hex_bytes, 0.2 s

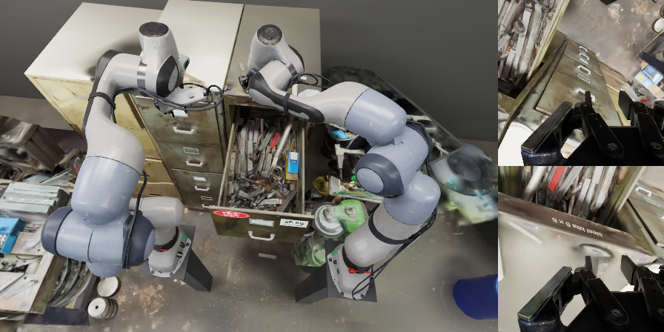R 24 746 821, -10 91 40, -97 1 -25, 44. L -250 715 659, -6 99 14, -90 0 -43, 42. Camera 2278, 0 86 52, 100 0 0

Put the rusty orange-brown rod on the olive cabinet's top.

9697BF7D07FB8037F2692800800800800800800864
